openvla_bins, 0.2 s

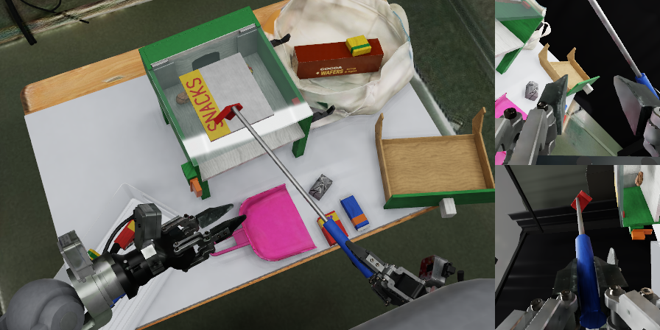R 149 120 766, -77 -64 5, -17 27 95, 16. L -22 74 794, 84 -44 31, 47 30 -83, 42. Camera 979, 0 -39 -92

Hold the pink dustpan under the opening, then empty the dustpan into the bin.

140 140 127 133 145 126 0 123 130 135 131 117 140 127
